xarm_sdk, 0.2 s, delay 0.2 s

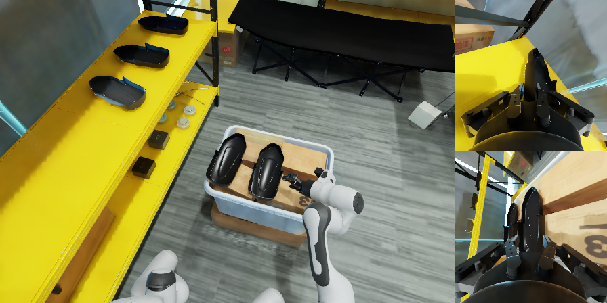R 495 -224 660, 39 68 -62, -1 -67 -74, 55. L -317 612 816, 8 88 -47, 66 30 68, 28. Camera -130 -145 1715, 54 18 -82, 31 -95 0
right.set_servo_cartesian([495.5, -224.1, 660.4, -130.0, -14.6, -17.9])
right.set_gripper_position(550)
left.set_servo_cartesian([-316.6, 612.4, 815.7, 124.2, -34.2, 154.0])
left.set_gripper_position(275)

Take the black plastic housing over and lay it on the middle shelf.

right.set_servo_cartesian([516.8, -204.9, 605.3, -129.9, -14.4, -16.9])
left.set_servo_cartesian([-316.8, 612.5, 816.0, 124.2, -34.2, 154.0])
left.set_gripper_position(473)
